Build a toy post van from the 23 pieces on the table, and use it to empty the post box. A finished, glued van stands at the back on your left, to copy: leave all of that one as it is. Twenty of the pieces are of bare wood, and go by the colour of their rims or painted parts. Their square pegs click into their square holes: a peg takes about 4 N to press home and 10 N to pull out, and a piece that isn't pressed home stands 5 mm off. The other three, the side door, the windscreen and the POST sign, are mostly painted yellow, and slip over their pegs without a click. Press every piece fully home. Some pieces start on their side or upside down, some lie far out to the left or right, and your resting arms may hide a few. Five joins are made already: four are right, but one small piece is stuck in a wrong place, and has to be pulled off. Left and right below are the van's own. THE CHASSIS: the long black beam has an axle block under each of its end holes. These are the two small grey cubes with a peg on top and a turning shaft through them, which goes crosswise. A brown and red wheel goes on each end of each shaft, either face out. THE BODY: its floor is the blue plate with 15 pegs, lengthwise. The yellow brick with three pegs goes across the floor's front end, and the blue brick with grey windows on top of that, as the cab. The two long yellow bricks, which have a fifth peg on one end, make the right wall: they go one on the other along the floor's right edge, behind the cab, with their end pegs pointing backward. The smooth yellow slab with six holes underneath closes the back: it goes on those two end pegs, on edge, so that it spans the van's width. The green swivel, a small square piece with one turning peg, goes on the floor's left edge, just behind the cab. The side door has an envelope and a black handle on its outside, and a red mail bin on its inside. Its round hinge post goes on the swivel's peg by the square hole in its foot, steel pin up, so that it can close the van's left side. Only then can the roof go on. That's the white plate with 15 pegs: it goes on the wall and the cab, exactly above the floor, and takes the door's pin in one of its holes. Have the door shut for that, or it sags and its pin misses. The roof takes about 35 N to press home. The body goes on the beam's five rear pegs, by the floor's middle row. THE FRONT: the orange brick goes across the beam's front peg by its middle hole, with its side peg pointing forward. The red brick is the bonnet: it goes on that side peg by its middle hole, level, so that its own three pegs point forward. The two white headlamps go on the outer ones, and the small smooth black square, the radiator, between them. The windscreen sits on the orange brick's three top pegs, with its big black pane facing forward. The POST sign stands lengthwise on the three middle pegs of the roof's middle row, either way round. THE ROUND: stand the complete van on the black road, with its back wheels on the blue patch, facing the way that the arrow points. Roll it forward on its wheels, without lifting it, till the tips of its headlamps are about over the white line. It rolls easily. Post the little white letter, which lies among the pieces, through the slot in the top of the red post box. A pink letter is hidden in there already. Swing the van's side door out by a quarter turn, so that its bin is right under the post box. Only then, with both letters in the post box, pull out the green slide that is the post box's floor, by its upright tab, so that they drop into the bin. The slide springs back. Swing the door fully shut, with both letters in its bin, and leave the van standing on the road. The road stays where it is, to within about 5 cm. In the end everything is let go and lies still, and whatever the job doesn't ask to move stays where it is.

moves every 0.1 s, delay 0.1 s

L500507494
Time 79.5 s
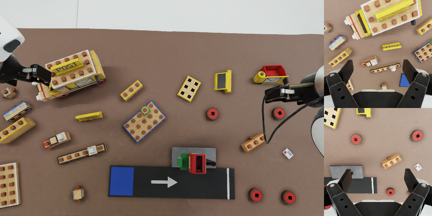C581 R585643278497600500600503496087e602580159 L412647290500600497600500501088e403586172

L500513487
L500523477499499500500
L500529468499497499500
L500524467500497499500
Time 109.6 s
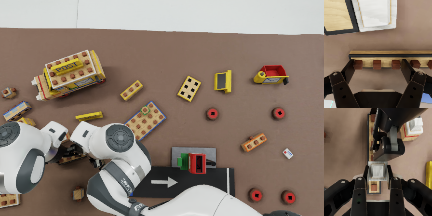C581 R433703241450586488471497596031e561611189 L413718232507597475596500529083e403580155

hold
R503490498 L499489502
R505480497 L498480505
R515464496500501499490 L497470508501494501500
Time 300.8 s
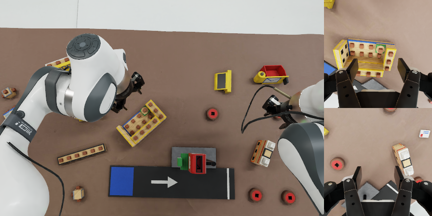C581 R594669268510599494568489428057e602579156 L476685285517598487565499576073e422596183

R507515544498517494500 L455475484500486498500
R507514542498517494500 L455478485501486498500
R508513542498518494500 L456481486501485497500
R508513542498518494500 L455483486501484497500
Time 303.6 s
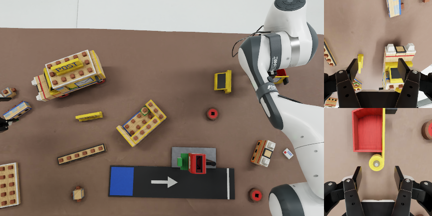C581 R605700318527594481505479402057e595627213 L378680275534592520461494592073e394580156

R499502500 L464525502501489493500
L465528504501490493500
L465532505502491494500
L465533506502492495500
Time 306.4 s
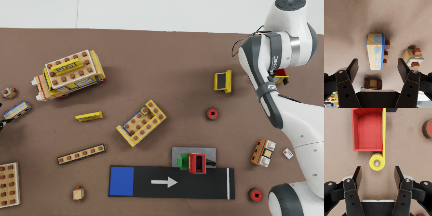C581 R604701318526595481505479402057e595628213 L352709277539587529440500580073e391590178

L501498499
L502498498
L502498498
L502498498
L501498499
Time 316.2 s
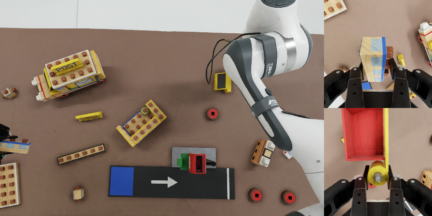C581 R574684308514597482584479451030e591613205 L390666246508600505521493597044e393579124

R485491490496481505490 L518465479497515508490
R484492489496480506490 L519462479497513507490
R483492489496480506490 L520461479498511506490
R485493489496482505490 L517465482499509505490
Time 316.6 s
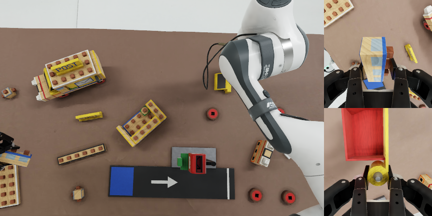C581 R569683308512598483593482467030e591613204 L397657239503600501534498594044e392581118

R484493488496480506490 L509475489500506504490
R482493487496477507490 L502485496500503503490
R480494486496474508490 L498492500
R479494485496473508490 L496495502
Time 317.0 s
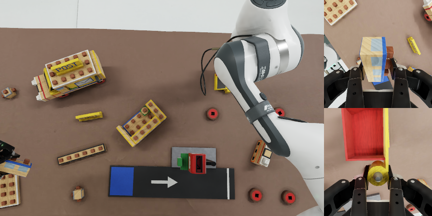C581 R563682306510598483599488489030e590612204 L401651235501600500539499592044e392582114

R479495486496473508490 L496496503
R479496486496473508490 L497496503
R479497487497473509490 L498496503
R479497487497473509490 L499496503
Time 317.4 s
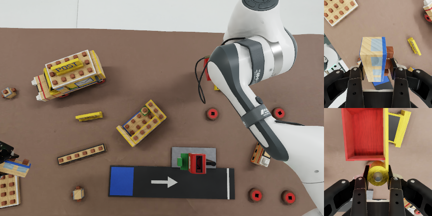C581 R556681304507598482599495512030e589612203 L400651234500600500539499592044e392582114

R479498488498473509490 L500498503
R479498488498473509490 L500500503
R479498488498473509490 L500501503
R479499488498473509490 L500502502
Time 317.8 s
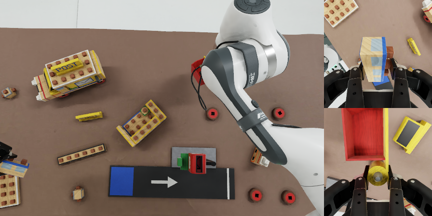C581 R548681301504598482591504541030e588611202 L400650235500600501540500592044e392582114

R478499489499473509490 L500502502
R478499489499473509490 L500502502
R478499488499473509490 L500501502
R479499488499473509490
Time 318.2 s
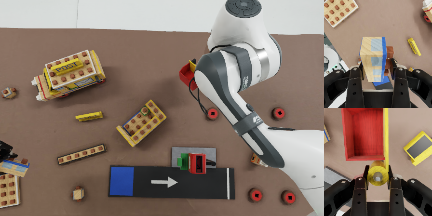C581 R541681299501598482577511563030e588611202 L400650235499600500540500592044e392582115

R479499488500473509490
R479499489500473509490
R478499488500472509490
R478499488500472509490
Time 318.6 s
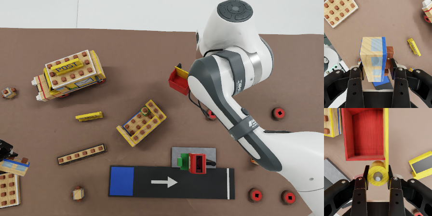C581 R535681298497598483559515579030e587610202 L400650235499600500540500592044e392581115

R478499488501473509490
R478500489501473509490
R478500488501473509490
R478500488501473508490
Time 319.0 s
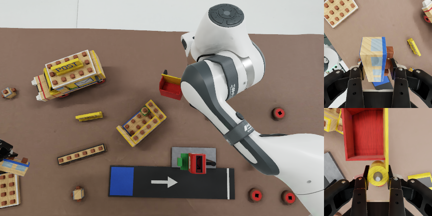C581 R526680295493598483531518593030e587610201 L400650235499600500540500592044e392581115

R477500488501473508490
R476501489502473508490
R475502490502473508490
R474503490502473508490
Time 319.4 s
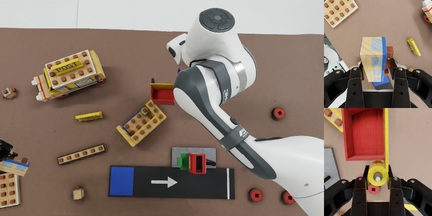C581 R518679292490598483504517598030e586610201 L400650235499600500540500592044e392581115

R473504490502473508490
R472504491503473508490
R470505492503473508490
R469506492503473508490
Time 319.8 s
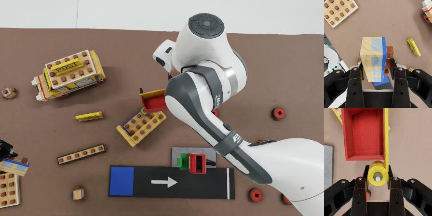C581 R511679290487598483481514597030e585610201 L400650235499600500540500592044e392581115

R466506491503473508490
R463506491503473508490
R459507491504473508490
R457508491504474508490
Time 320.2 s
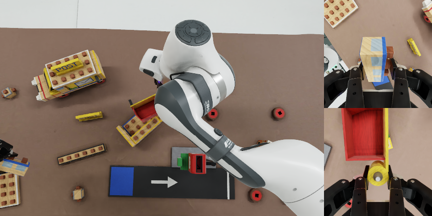C581 R501679286484597483455508589030e583611201 L400650235499600500540500592044e392581115

R467508495503481506490
R472512496502486505490
R476514497501490504490
R478515497500492503490
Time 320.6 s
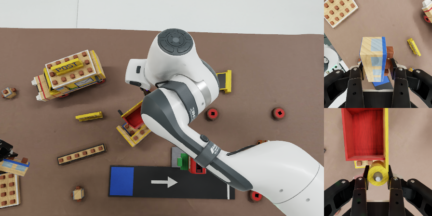C581 R491681283482597484439502579030e580613201 L400650235499600500540500592044e392581115

R480515497500493503490
R484512498500494502490
R489512499500495502490
R492511500500497502490
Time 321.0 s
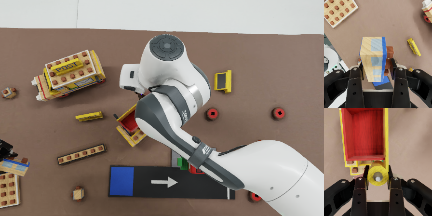C581 R487684281482597483435501576030e579615202 L400650235499600500540500592044e392581115

R494512500500497501490
R495514499
R496515497
R496516496
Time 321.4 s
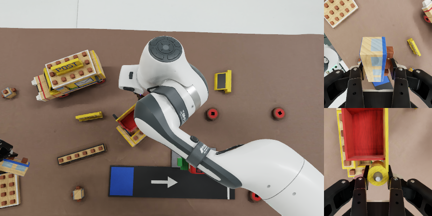C581 R486686282481597483435500576030e578615202 L400650235499600500540500592044e392581115

R497513497
R498510498
R499507498
R499506499
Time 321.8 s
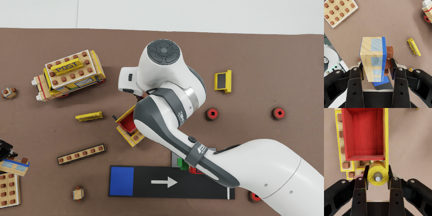C581 R486688281481597483435500576030e578616202 L400650235499600500540500592044e392581115

R499506499
R499506499
R499506499
R499504500
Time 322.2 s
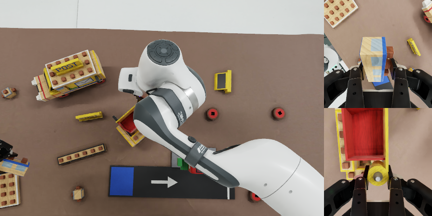C581 R486689281481597483434500575030e578616202 L400650235499600500540500592044e392581115

R499502500
hold
hold
hold
